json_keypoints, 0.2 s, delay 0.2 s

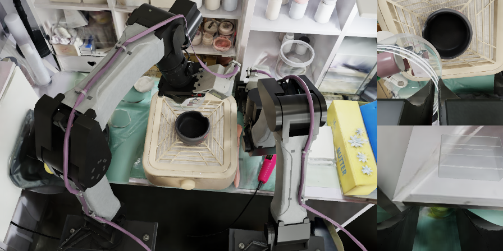R 465 -131 17, 98 5 -20, 5 -100 0, 47. L 276 53 209, 5 -34 -94, -98 18 -11, 4. Camera -199 -4 863, 53 4 -85, 8 -100 0
{"right": {"points": [347.0, -136.4, 41.1, 462.9, -97.2, 17.3, 466.1, -164.6, 17.6]}, "left": {"points": [270.0, 94.6, 321.2, 264.0, 55.3, 207.4, 287.2, 51.1, 210.1]}}

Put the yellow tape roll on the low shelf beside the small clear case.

{"right": {"points": [350.3, -140.3, 37.9, 466.5, -102.8, 12.6, 468.7, -170.4, 13.0]}, "left": {"points": [270.1, 94.5, 321.3, 266.1, 54.9, 207.7, 285.6, 51.3, 210.0]}}
